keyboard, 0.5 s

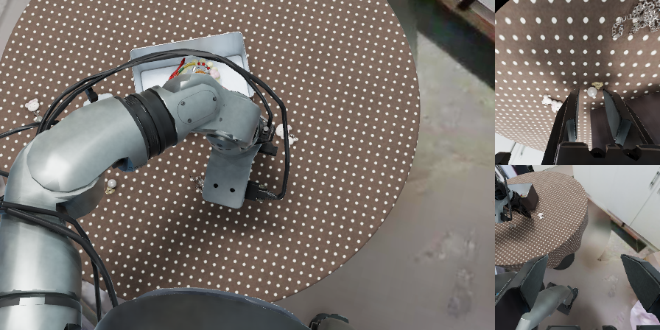R 288 526 7, -23 56 80, 97 10 21, 82. L -4 704 215, 5 99 16, -96 1 28, 26. Camera 718, 0 97 25, 100 0 0

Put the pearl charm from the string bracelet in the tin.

L> x4
